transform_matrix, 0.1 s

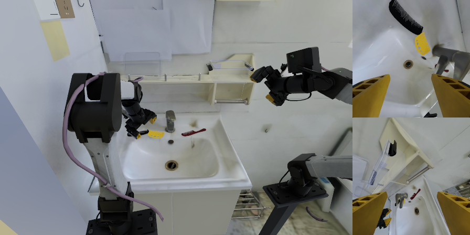R 267 -262 317, 90 4 -43, -29 -67 -69, 94. L 360 214 116, 31 -23 -92, 56 -74 37, 79. Camera -280 197 577, 82 -17 -54, -20 -98 0
right matrix: 0.313 -0.293 0.903 0.267 -0.745 -0.666 0.043 -0.262 0.589 -0.686 -0.427 0.317; gripper: 0.094
left matrix: 0.770 0.557 0.310 0.360 0.630 -0.742 -0.231 0.214 0.102 0.373 -0.922 0.116; gripper: 0.079

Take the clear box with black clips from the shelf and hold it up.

right matrix: -0.009 -0.311 0.950 0.269 -0.888 -0.434 -0.151 -0.256 0.460 -0.845 -0.272 0.322
left matrix: 0.586 0.765 0.268 0.397 0.802 -0.498 -0.331 0.195 -0.120 0.409 -0.905 0.062; gripper: 0.073
